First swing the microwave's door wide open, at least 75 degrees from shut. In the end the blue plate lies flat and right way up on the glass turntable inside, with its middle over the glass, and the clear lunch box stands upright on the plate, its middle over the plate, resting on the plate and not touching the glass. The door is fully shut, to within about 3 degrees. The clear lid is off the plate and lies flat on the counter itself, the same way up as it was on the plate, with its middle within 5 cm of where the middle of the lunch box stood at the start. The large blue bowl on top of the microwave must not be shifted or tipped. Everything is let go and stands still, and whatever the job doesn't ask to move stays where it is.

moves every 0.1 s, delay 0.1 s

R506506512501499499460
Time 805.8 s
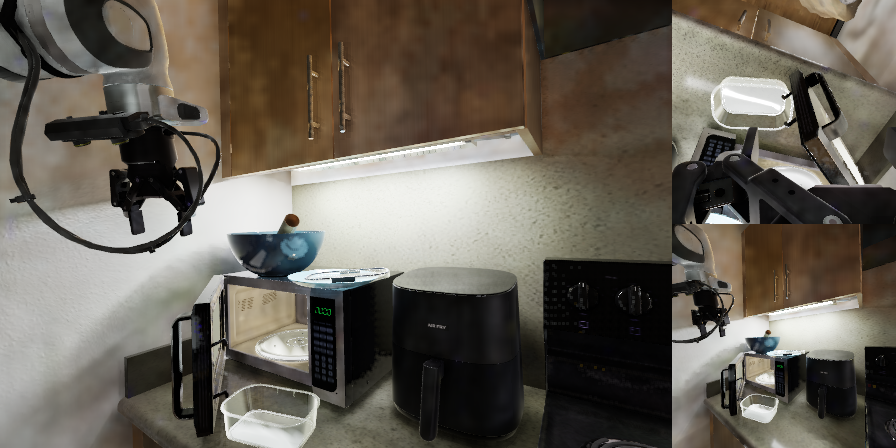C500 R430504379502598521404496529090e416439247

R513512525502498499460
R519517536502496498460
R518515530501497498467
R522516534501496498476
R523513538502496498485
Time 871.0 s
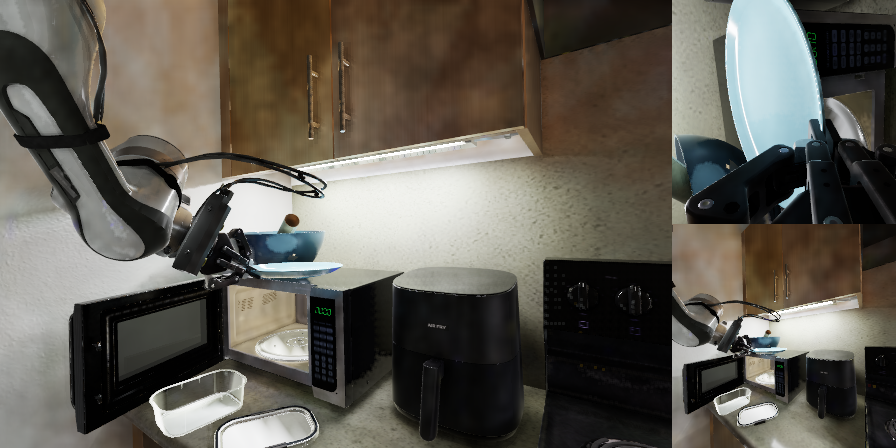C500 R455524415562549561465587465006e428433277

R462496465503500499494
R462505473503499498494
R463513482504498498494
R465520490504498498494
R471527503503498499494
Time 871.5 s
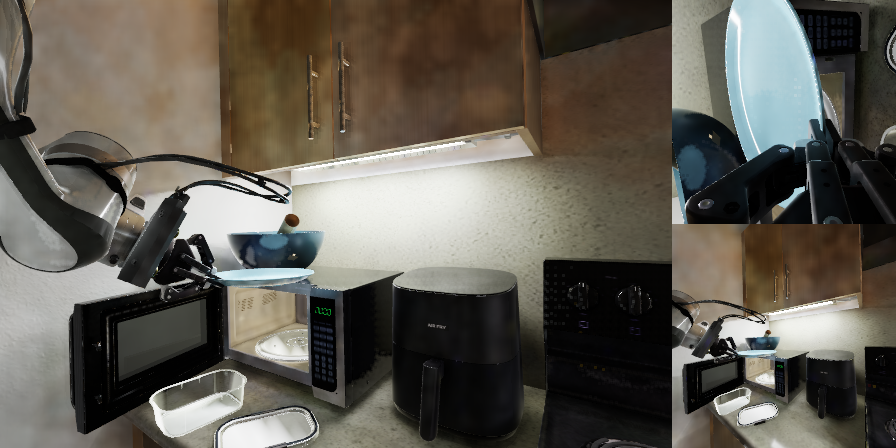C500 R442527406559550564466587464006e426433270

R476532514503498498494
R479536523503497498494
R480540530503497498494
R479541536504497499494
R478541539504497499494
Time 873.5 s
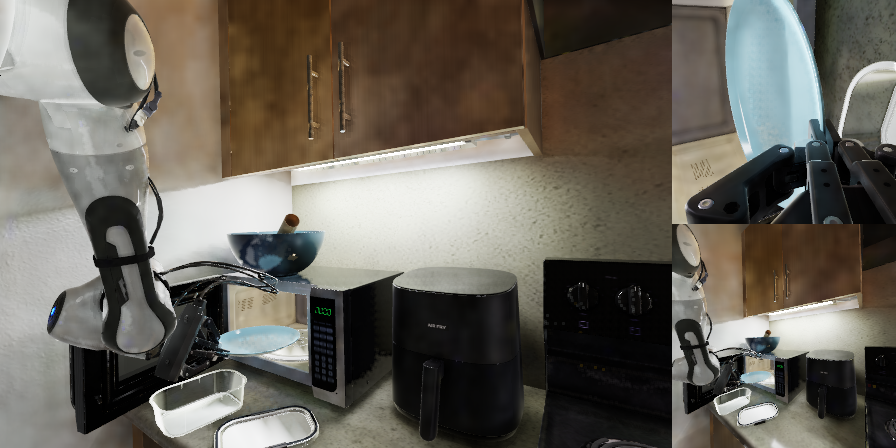C500 R434575447555548569470588463006e425454330

R517518559501499500494
R517518558
R518518558
R519519557501500500494
R519519555
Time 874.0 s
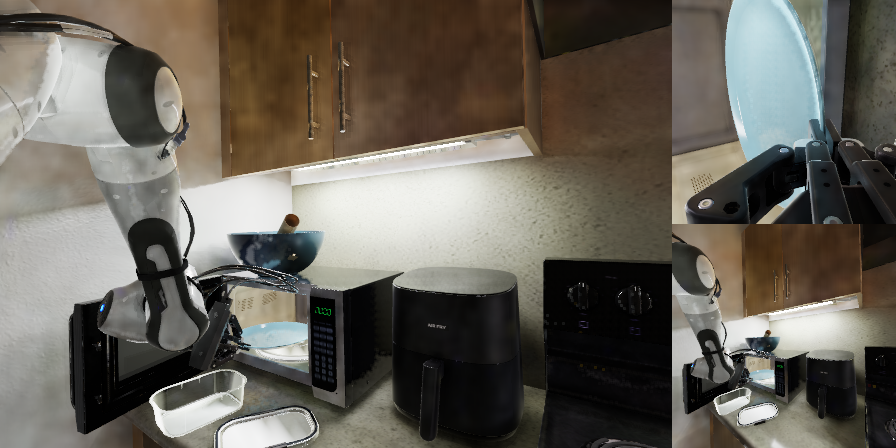C500 R443577463555547569470588463006e428464339

R518519550
R512518541
R510516535
R508515531
R506513528
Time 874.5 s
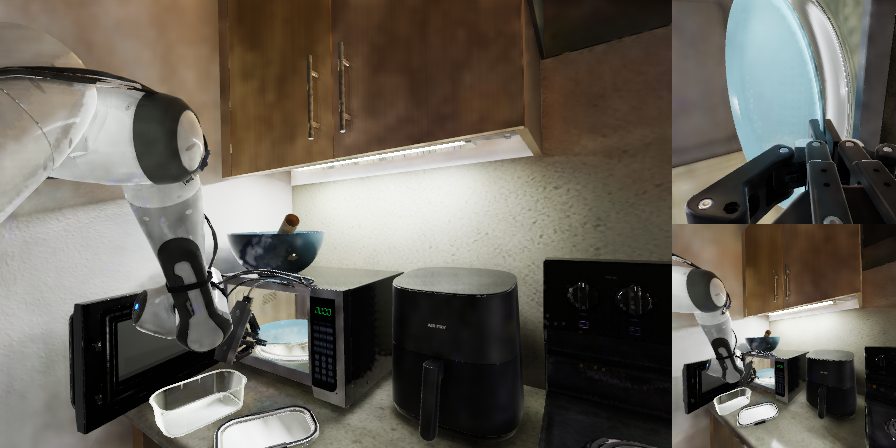C500 R449580475556547569470588463006e431472345

R505513525
R504513522
R502512517
R501514514
R501516512
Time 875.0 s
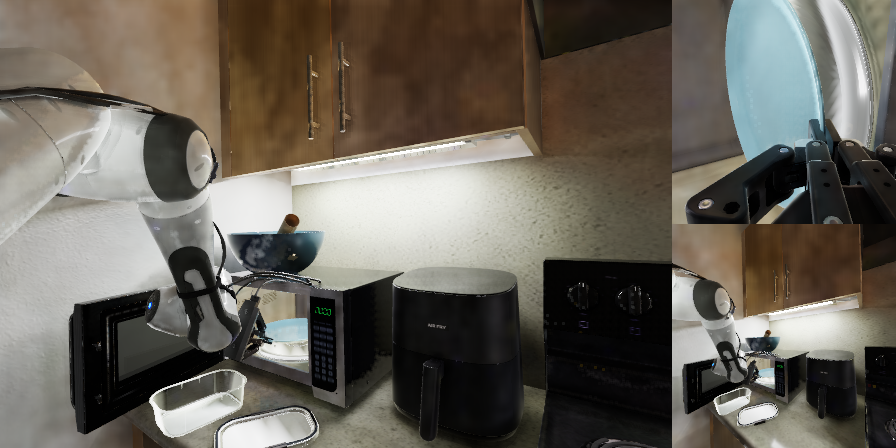C500 R452581481555547569471588463006e432477348

R500518512
R501519511
R500516510
R499514509
R498511508
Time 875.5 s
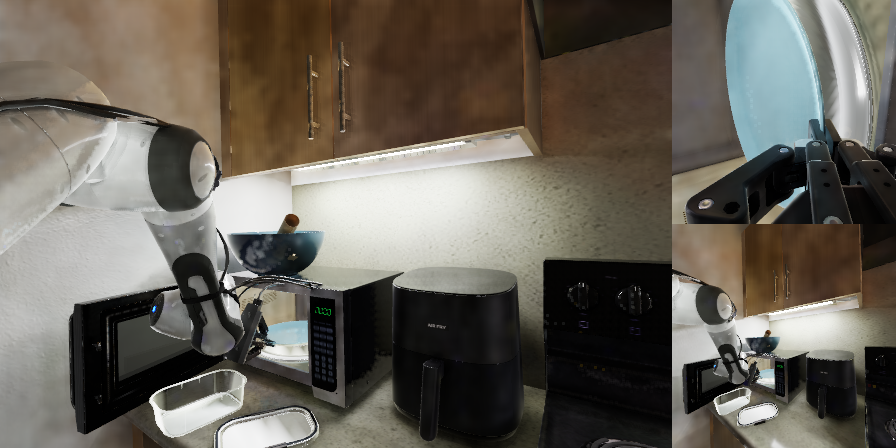C500 R453583482555547569470588463006e433480349

R498509507
R498509507
R498509506
R498509505
R498507504
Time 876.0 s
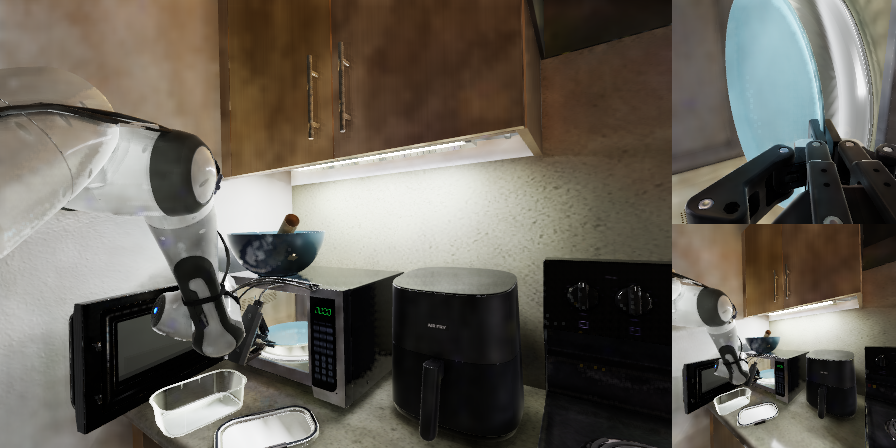C500 R453585483555547569470588463006e433481350

R498504503
R498500502
R498498501
R498497500
R498497499
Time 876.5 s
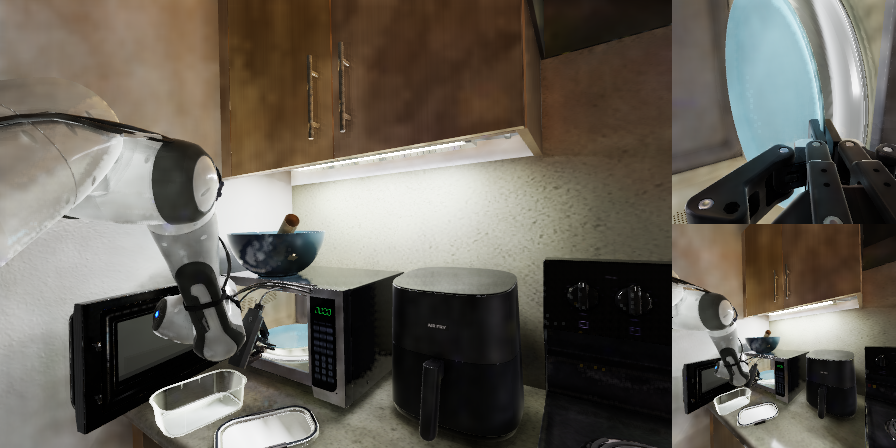C500 R453586484555547569470588464006e433483351

R499498498
R500498498
R501498498
R501498498
R501498498
R501498498
R501499498
R501499498
R501499498
R500499498
R500499498
R500499498
R500499498500501500514
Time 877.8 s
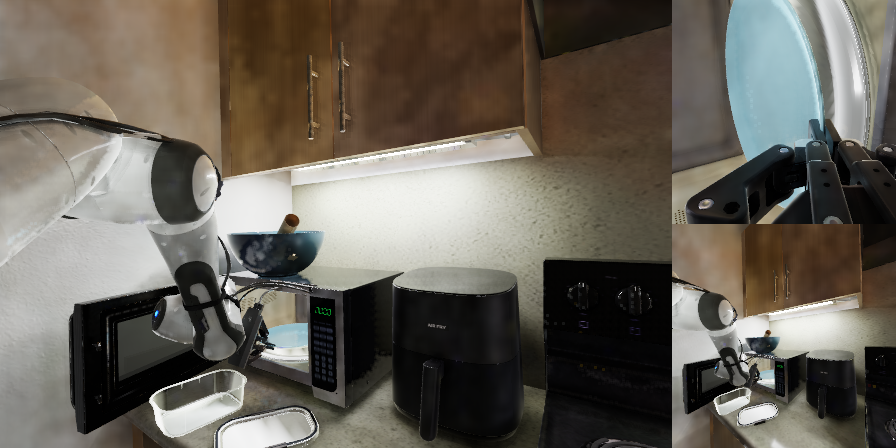C500 R452586484555547569470588464006e433483351

R500499498500501500510
R500499499500501500510
hold
R500503498
R501503499
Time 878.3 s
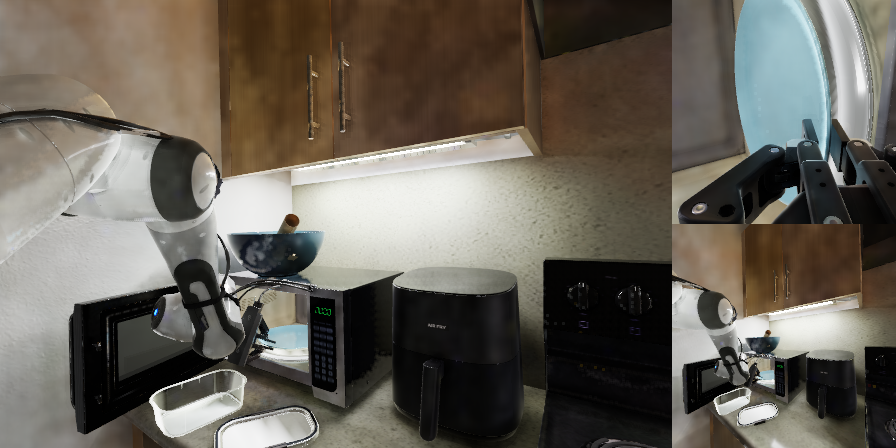C500 R452585484555547569470588464015e433483350

R501503499
hold
hold
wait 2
R500501501
R499500501
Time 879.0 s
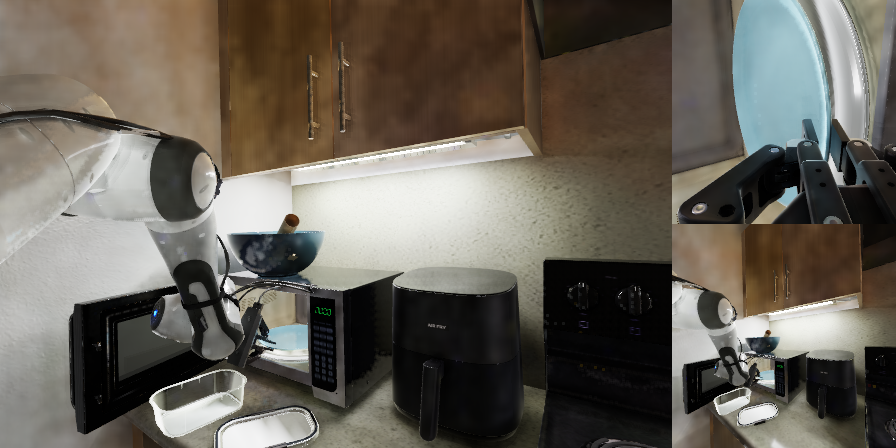C500 R453585483556547569470588464015e433482350

R497498498499500501500
R494495495498500502500
R491492491496500503500
R488489487495499504500
R485486483494498504500
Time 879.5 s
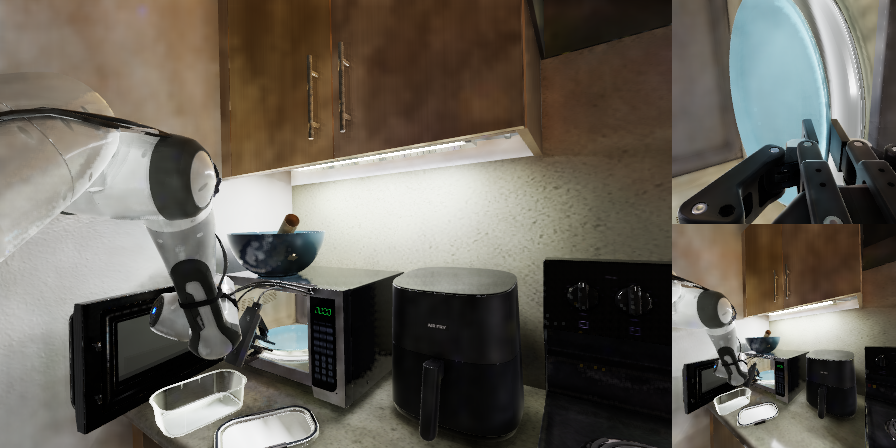C500 R451585482556549567467587463015e432481349

R482484479494498504500
R479482474495498504500
R476481470496497503500
R483481463501502507500
R491482457506508511500
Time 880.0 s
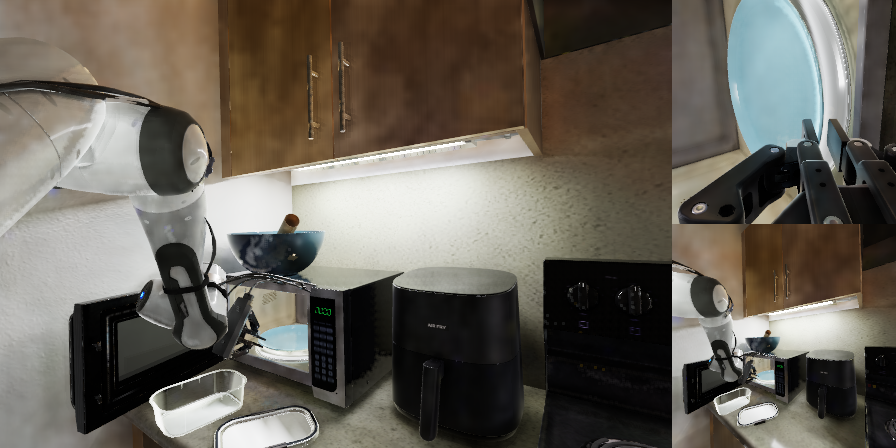C500 R445579476554554565464584460015e431472345

R498482453510514515500
R502481451513516516500
R503480451514517516500
R502480451515517516500
R501480452515517516500
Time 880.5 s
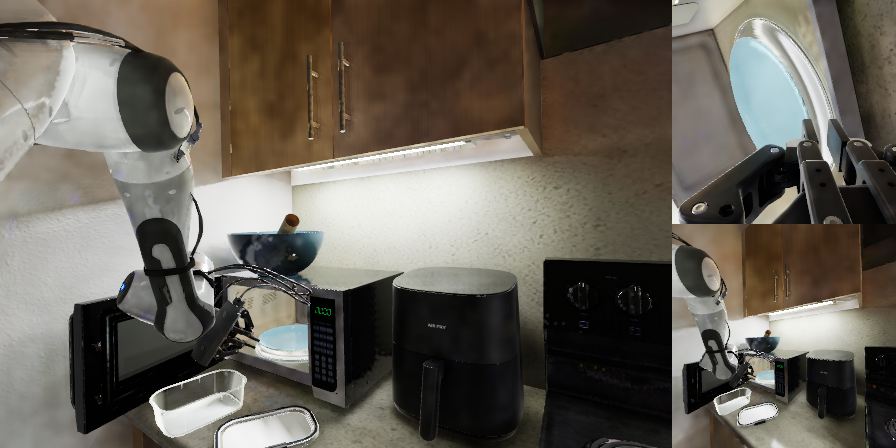C500 R446574461556554562443580482015e430461337

R501480453515517516500
R497483456516516516500
R495487458516516517500
R489492462516516517500
R485497465517516517500
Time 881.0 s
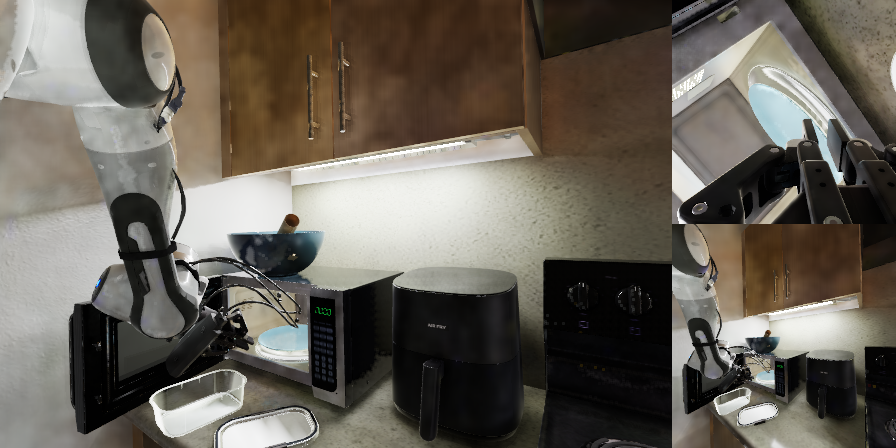C500 R445570447559554560428569508015e429453329

R481500468517516516500
R479503471517516516500
R477504472517516516500
R476503474518516516500
R476503474518515516500
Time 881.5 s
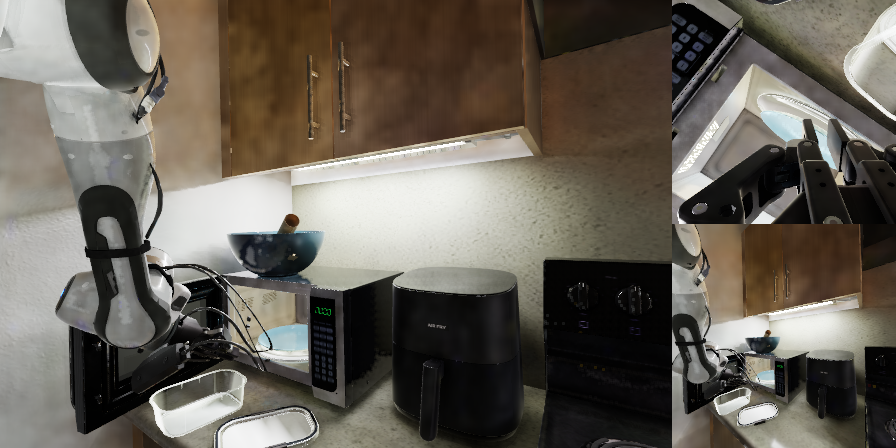C500 R438573435561554559421547539015e427449325

R476503474518515516500
R476503474518515517500
R477503475518516517500
R478502477517515516500
R480501480515513514500
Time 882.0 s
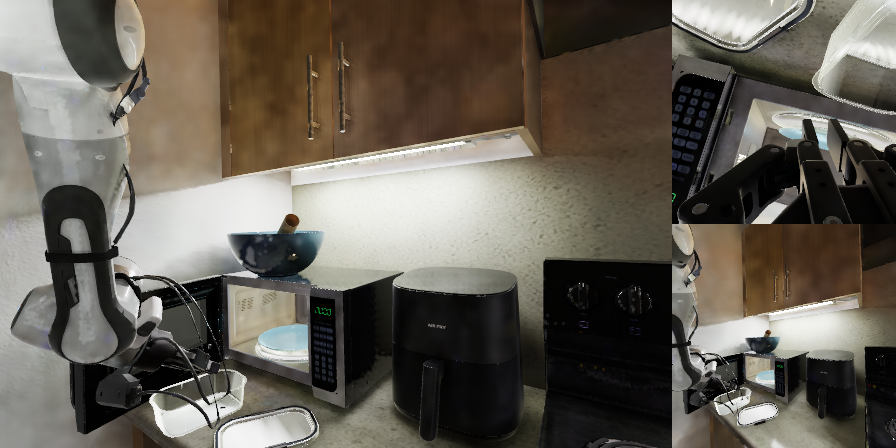C500 R431576426562553558424523561015e424448323

R482500483513510512500
R487498489509507508500
R489498492508506507500
R490497494507505506500
R489498494507504506500
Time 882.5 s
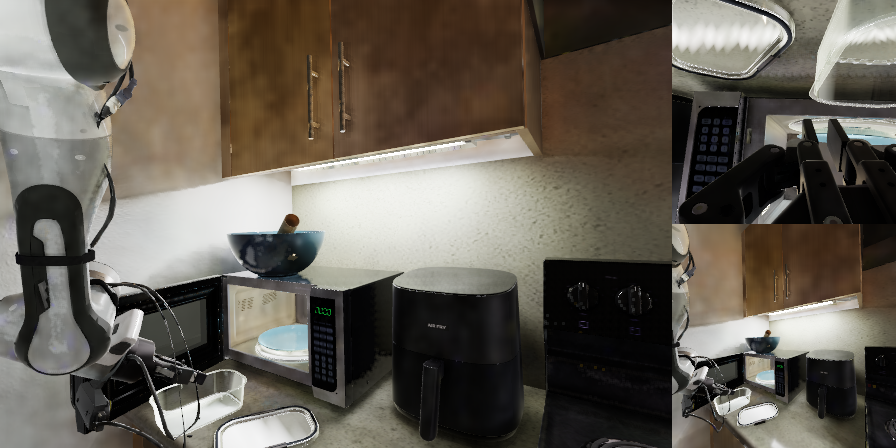C500 R427578420563553557431504572015e422448322

R488498494506504506500
R488498494506504506500
R488498494506504506500
R489497495505503505500
R491497497504502503500
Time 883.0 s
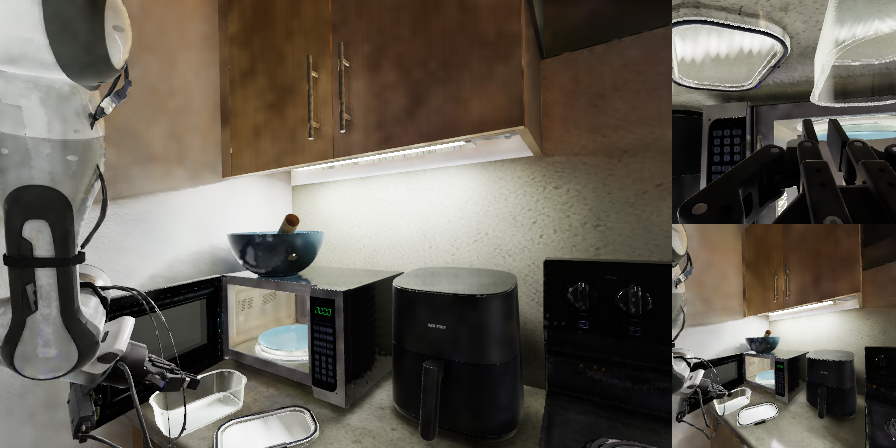C500 R425579417563553557435496576015e421448322

R492496500503501502500
R493496501
R494496502
R494496502
R495496502
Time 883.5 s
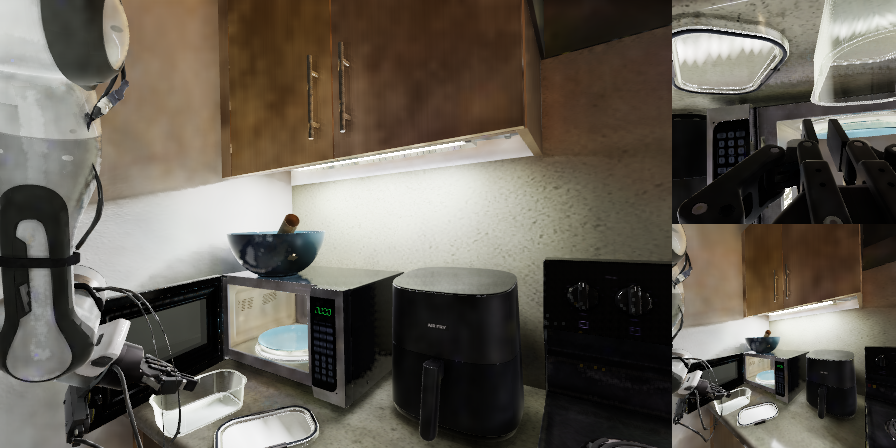C500 R424578417563553557436493577015e421447322

R497497501
R499499501
hold
hold
hold
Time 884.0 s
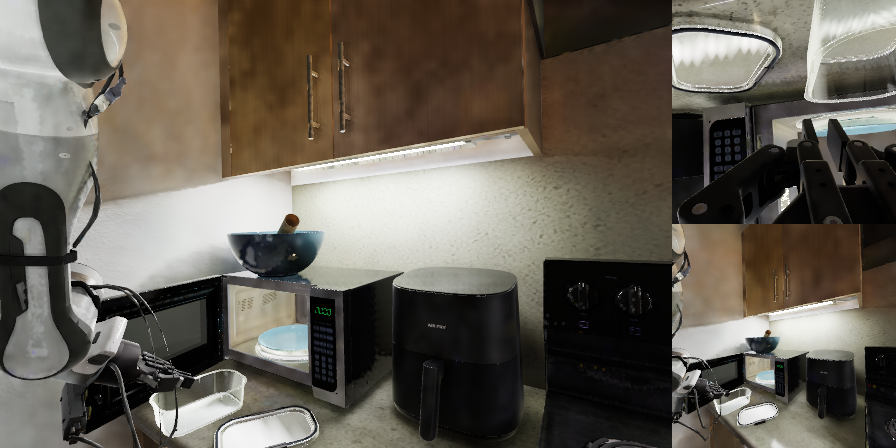C500 R423577417562553558436492576015e421447321

hold
hold
hold
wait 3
R500506502499499500524
R501510504499499500524
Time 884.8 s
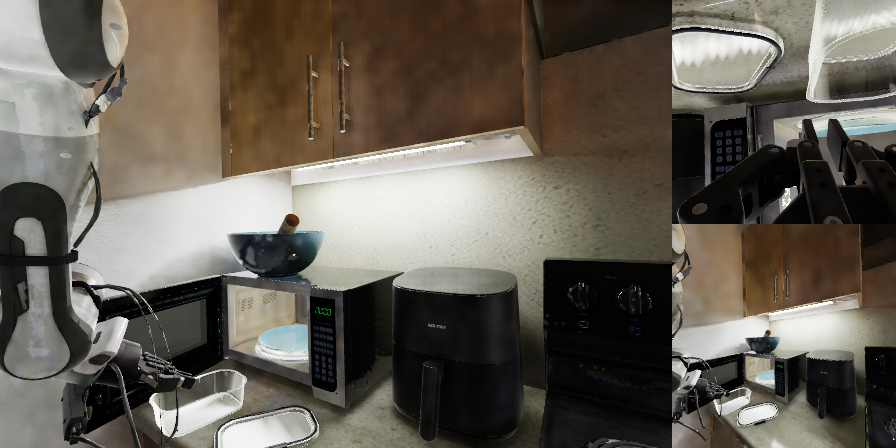C500 R423578417563553557436492577018e421447321

R502515506499499500522
R502518508500498500513
R502520512500498500505
R502521514
R503522516
